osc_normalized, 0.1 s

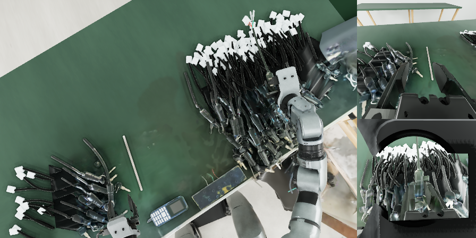R 409 -320 130, 69 -7 -72, -10 -99 -1, 19. L 255 225 113, 92 -5 -39, -5 -100 1, 49. Camera 291 32 992, 14 -6 -99, -37 -93 0

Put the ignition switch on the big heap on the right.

[0.000, 0.000, 0.000, 0.000, 0.000, 0.000, 1.00, 0.000, 0.000, 0.000, 0.000, 0.000, 0.000, -0.21]
